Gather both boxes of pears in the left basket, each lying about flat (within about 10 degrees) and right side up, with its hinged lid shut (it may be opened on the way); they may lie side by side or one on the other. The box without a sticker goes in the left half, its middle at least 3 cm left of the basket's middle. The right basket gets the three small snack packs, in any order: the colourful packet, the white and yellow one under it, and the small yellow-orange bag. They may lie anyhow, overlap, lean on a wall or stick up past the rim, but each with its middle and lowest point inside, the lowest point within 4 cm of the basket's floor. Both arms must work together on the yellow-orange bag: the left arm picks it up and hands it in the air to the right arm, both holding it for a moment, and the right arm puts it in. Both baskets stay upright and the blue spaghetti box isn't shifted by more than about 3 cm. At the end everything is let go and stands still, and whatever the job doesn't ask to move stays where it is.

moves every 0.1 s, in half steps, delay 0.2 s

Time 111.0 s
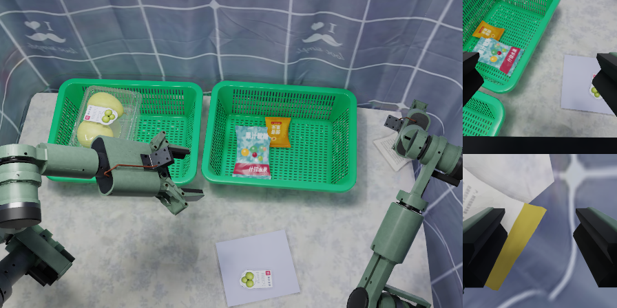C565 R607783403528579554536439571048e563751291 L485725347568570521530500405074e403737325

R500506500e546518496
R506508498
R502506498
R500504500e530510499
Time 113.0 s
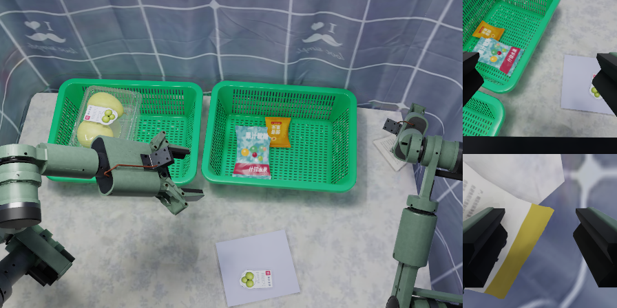C565 R607787403528579555535439571048e580757289 L485725347568570521530500405074e403737325

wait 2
R500502500
R500504500
R498504490
R495502478
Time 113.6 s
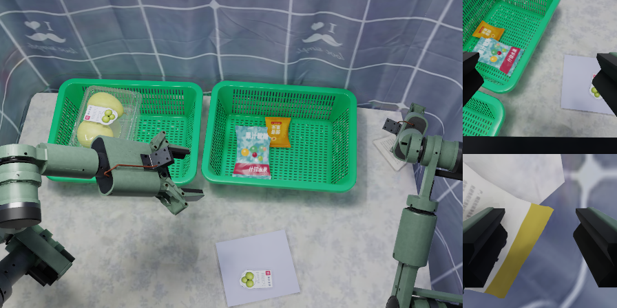C565 R607787403528579555535439571048e580757289 L485725347568570521530500405074e403737325

R495502472e515512477
R493502472500496500500e521514475
R493504472
R495502472500496500500
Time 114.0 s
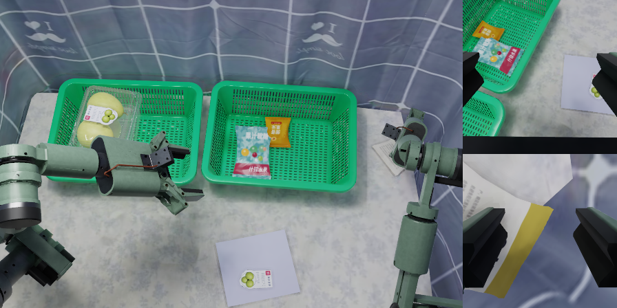C565 R606787399527579555535438571048e581759286 L485725347568570521530500405074e403737325

R495502474
R497502474498496500500
R495502472498494500500e521510477
R497502472500494500500e525512473
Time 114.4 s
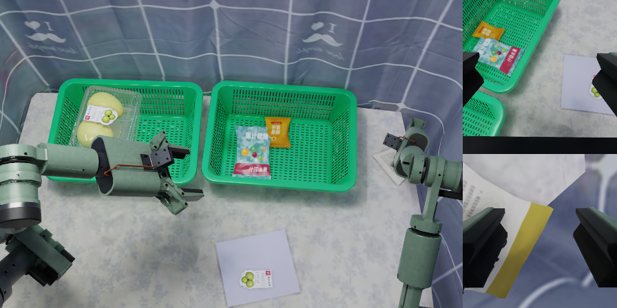C565 R606787394526579556533438571048e583761280 L485725347568570521530500405074e403737325

R497502472500494500500
R497502470500494500500
R497502478
R497504478500496500500
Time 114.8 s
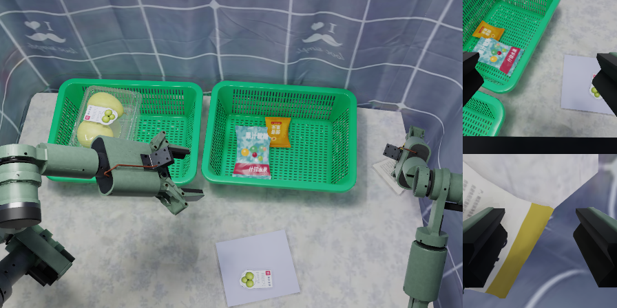C565 R605787388523579557530439573048e586763275 L485725347568570521530500405074e403737325

R497502474498492500500
R499502472498492500500e523508475
R499502470500494500500
R499502478
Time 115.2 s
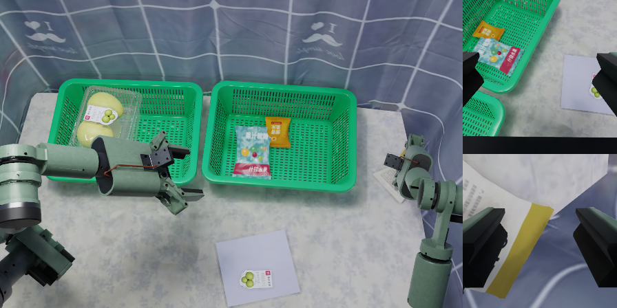C565 R604787383521579558527439574048e588764271 L485725347568570521530500405074e403737325

R501502480500496500500
R501502476500494500500
R501456484
R502410496
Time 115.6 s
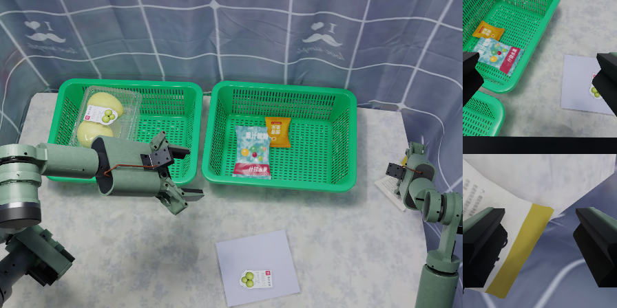C565 R603787378519579559524438575048e591765267 L485725347568570521530500405074e403737325

R500402500
R500412496
R500452498
R500486502
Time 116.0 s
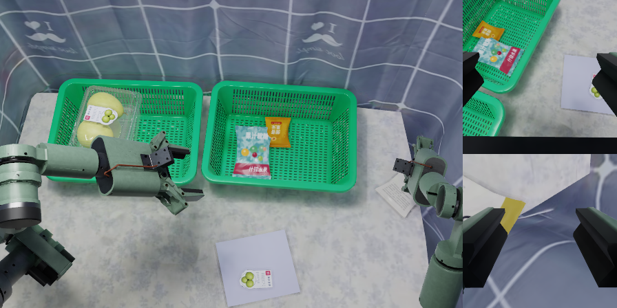C565 R603772375517580558523440576048e592763275 L485725347568570521530500405074e403737325

hold
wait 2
R502502500500498498500e502502496
R504512498502492496500e505508476
R506524496506486492500e506516448
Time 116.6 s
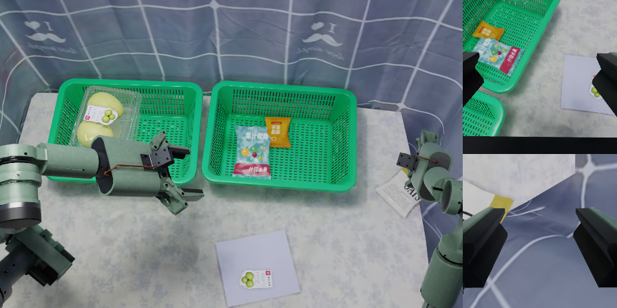C565 R603767376518579559522439576048e592762278 L485725347568570521530500405074e403737325

R508534490507482488500e507520424
R509540484509480486500e508520406
R511542475509478484500e509518389
R513538469511478481500e509510379
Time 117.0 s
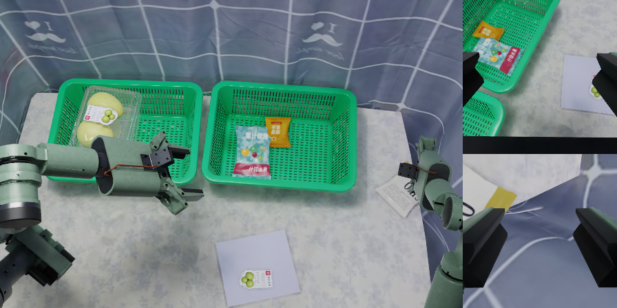C565 R605773375517575564509434575048e593765267 L485725347568570521530500405074e403737325

R516532463513478479500e506502370
R518524457515480479500e504494368
R518518451513484481500e504486374
R520510447511486481500e503478382
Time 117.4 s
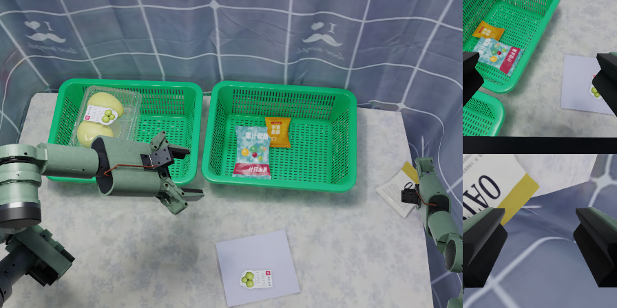C565 R608780368515566574486428568048e595766242 L485725347568570521530500405074e403737325

R522502451511490483500e499474396
R520498457509494488500e498474414
R514498465508496490500e499478436
R509498480504496494500e498486464
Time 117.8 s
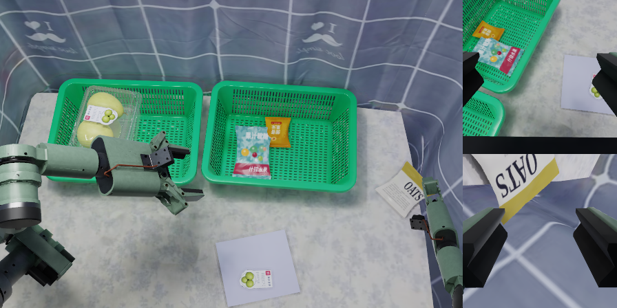C565 R612781359516557581471424559048e595762219 L485725347568570521530500405074e403737325

R504500492e499496488
hold
hold
hold
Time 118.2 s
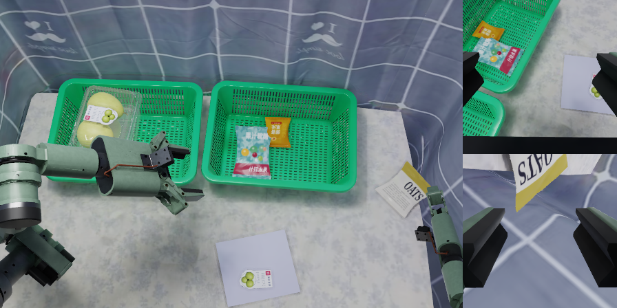C565 R614781355516554582467425557048e595760211 L485725347568570521530500405074e403737325

hold
R502510500
R504522500
R502516500
R502518498
R502524500500502498500
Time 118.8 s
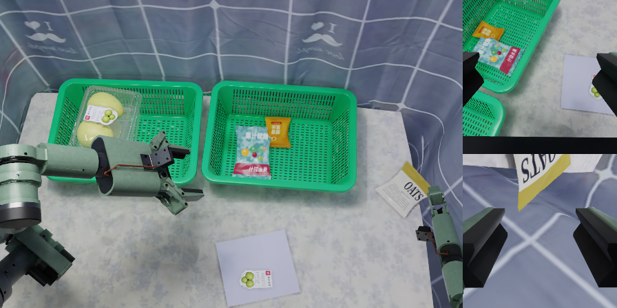C565 R615783355517554583467424556048e595759211 L485725347568570521530500405074e403737325

R502530500
R502528500e526494489
R502516500e530494491
R504514508
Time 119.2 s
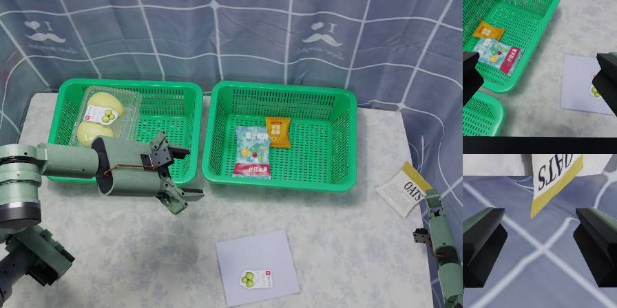C565 R615787355518554583468424556048e594759209 L485725347568570521530500405074e403737325

R503516516
R501518520
R501512514
R499504516
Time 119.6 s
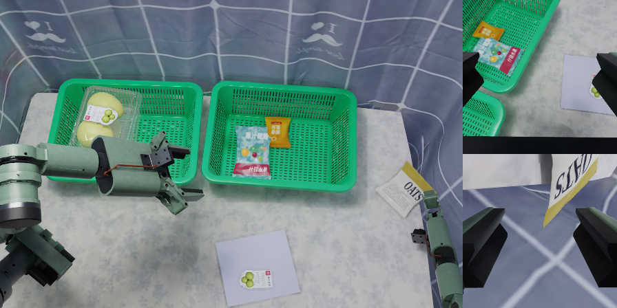C565 R615792357518554582468424557048e597759210 L485725347568570521530500405074e403737325

R499504524
R499502528
R501502518e513506515
R501502520e513504515
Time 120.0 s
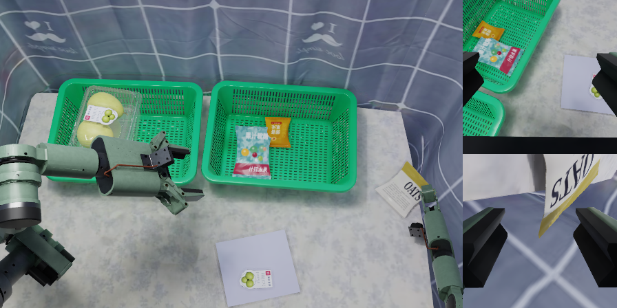C565 R615793361518554582467424557048e597761214 L485725347568570521530500405074e403737325

R499504526
R499502528
R499500518
R499502514
